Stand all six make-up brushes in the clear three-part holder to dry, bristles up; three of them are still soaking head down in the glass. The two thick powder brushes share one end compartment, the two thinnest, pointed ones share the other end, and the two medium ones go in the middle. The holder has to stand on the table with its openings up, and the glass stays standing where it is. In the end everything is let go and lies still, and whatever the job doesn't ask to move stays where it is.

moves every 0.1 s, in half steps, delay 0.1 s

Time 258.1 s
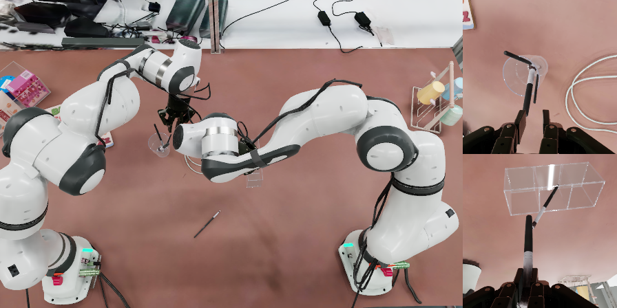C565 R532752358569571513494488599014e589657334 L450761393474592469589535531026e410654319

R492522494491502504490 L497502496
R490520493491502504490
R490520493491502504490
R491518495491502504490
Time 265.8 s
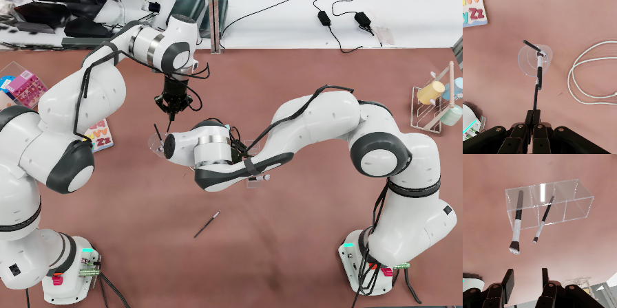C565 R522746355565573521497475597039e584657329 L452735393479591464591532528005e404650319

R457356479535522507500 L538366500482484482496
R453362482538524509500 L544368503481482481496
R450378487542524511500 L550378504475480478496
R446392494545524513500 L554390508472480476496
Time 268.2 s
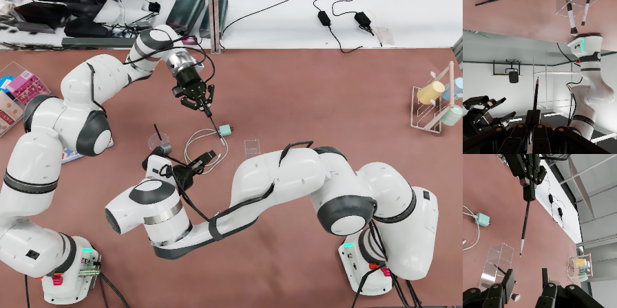C565 R489724350556544570556417507039e561668305 L488728387549516414587499549005e399680350

R533566567513502505500 L519532503491494500496
R540560573512500504500 L516520504495494502496
R538544565510498503500 L513512505498494504496
R540536562508498502500 L512510507500494504496
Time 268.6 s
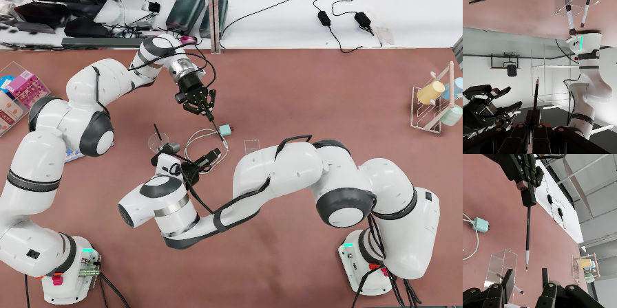C565 R493734358557542571558418503039e563667309 L488731386550512414587499550005e399683352

R537530554506498501500 L513510505500494504496
R534526547506498501500 L513510505500494504496
R530524541506498501500 L510508503
R523520533506496501500 L504506500
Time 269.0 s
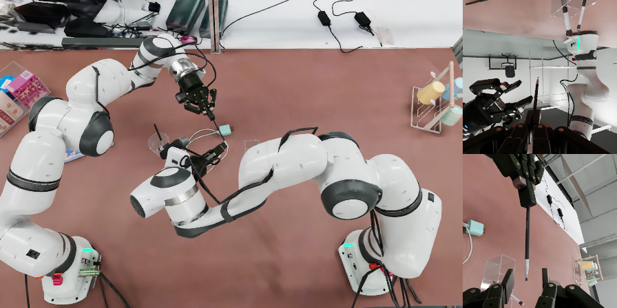C565 R497737364557542571558418502039e566665312 L490731387551513415586498552005e399683352

R519518528 L499506497
R517518527 L497504496
R516516526 L497502496
R515516528
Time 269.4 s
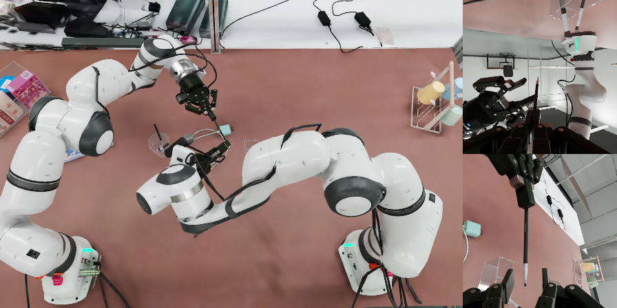C565 R500738367556542571558418502039e568663313 L490732387552512416585500553005e399683352

R515516528
R515516528
R511516526
R509514521
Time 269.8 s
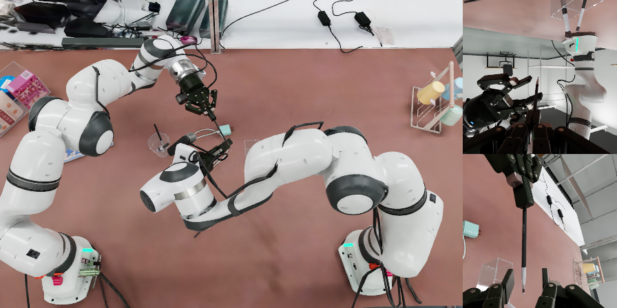C565 R501739369556541572558418502039e569662314 L490732387552512416585500553005e399683352

R505510516
R503510515
R501508514
R501508514
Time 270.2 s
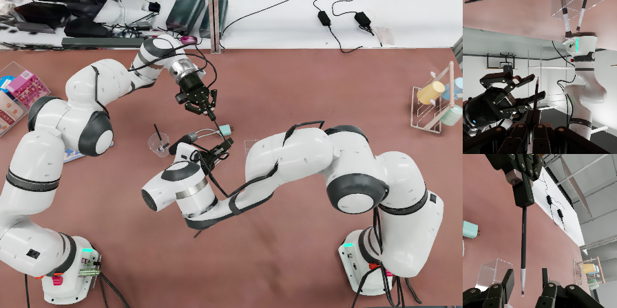C565 R502740369556541572558418502039e569662314 L490732387552513416585500552005e399682352

R503508511
R503506508
R503502504
hold
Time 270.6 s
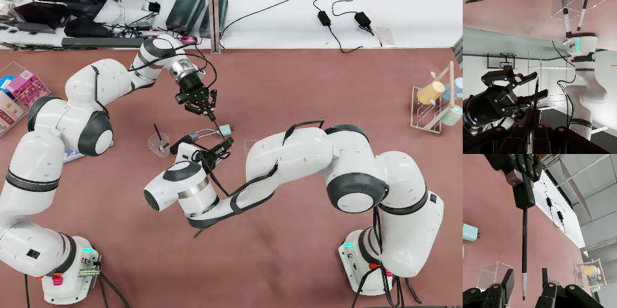C565 R502741371555540573558419501039e569662315 L490732387552513416585501552005e399682351

hold
hold
hold
hold
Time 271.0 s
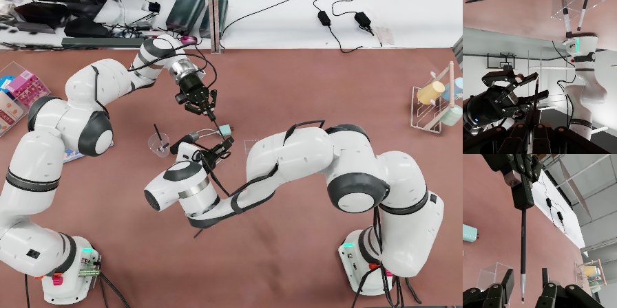C565 R502740371555540573558419501039e570662314 L490732387552513416585501552005e399682351

hold
hold
R498502499498502499460
R498502499498502499460
R498502499498502499462
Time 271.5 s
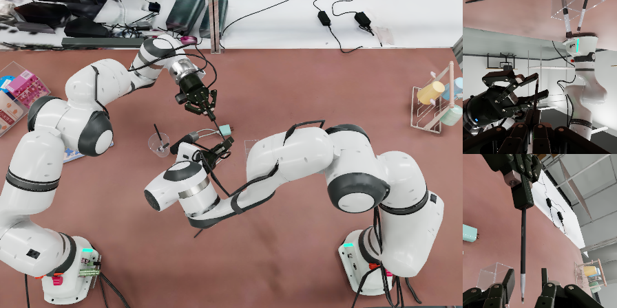C565 R502740371555540573558419501021e570662314 L490732387552513416585501552005e399682351

R498502499498502499479
R500500500498502499494
R500500500498502499494
R500500500498502499494
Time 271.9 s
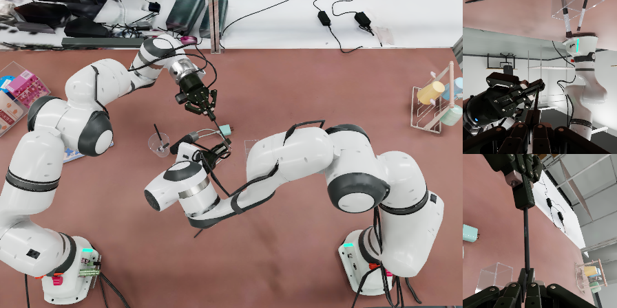C565 R502740371555540573558419501006e569662315 L490732387552513416585500552005e399682351

R500500500
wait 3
R498500499
R498502499
R499502497
R499502497
hold
hold
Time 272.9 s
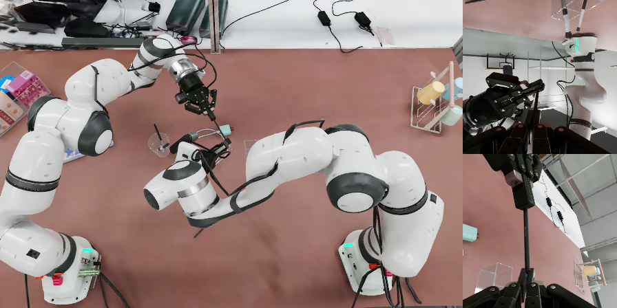C565 R502740371556540573558419501006e569662315 L490732387552513416585500553005e399682351

hold
hold
hold
L501502498500502500523
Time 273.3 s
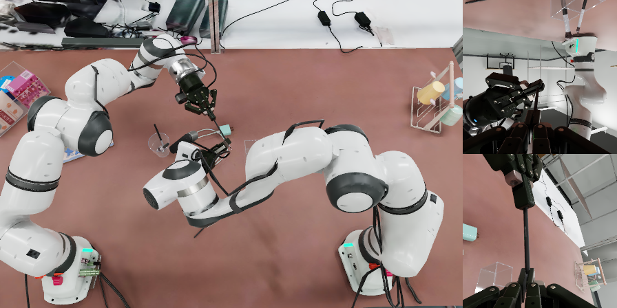C565 R502740371556541572558419501006e569662315 L490732387552513416585500553005e399682351

L500502500500502500523
L490494515500502500523
L480486530500502500510
R502502496 L467478550
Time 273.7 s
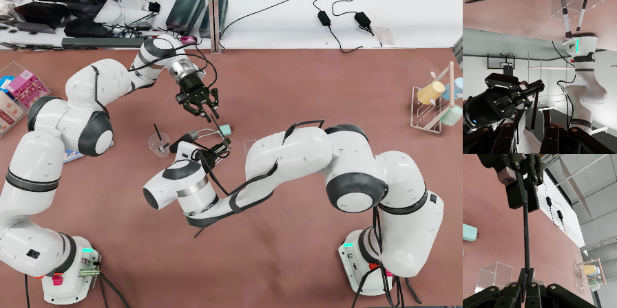C565 R502740371556541572558419501006e569662315 L490731387552513416585500552028e398683352

R503504495 L457470565
R511510483499498497494 L436482570503500508500
R520516474498498495494 L423496568506500514500
R524516472498498495494 L425506556509500518500
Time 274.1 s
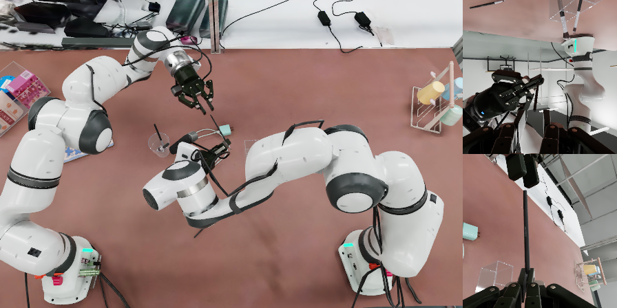C565 R502741370556541572558418501006e569662315 L485729394552516416585499552028e396686354

R526512484493496487494 L421518542513498523500
R529506497489492483494 L419528530516498526500
R529502506483492477494 L415532521518496530500
R525502509487494482494 L437516512514496521500
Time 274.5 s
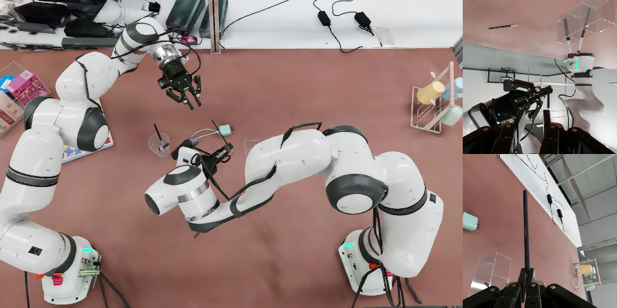C565 R504743368557540571551414507006e569662314 L471735401549529418585505553028e393685356

R525502513485494481494 L436516509517494520500
R526504516484494478494 L434522510518492521500
R527504517481492476494 L425532510523492526500
R528506519480492474494 L416534510524490526500
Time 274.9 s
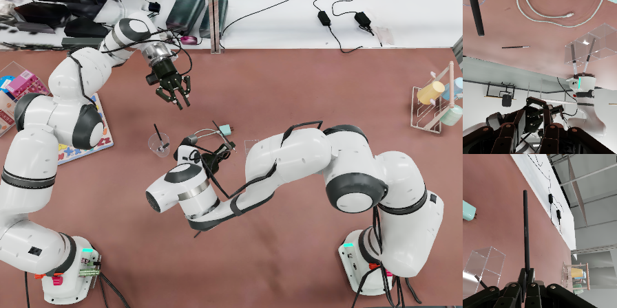C565 R507742369560539570541410516006e569662315 L461740404547542422583509555028e391679353

R527506521478492473494 L411534510524488526500
R527506521478492473494 L410532507524488526500
R526506520478492473494 L411532505523488526500
R526506520477492474494 L412534503524488524500
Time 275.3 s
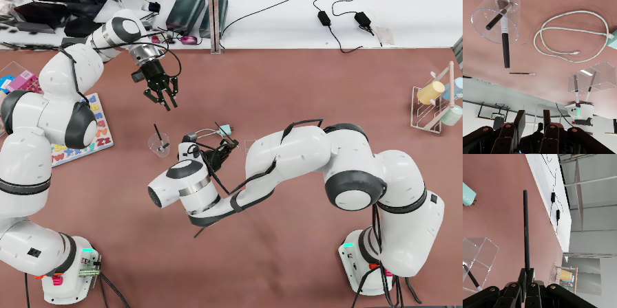C565 R510743371562538568527408527006e569663316 L448747408543558430579513559028e391670349

R523504521477492474494 L414534504524486524500
R523504521477492474494 L416542501524486524500
R524504524476492472494 L420546497525486522500
R522504523477492474494 L428544491523488521500
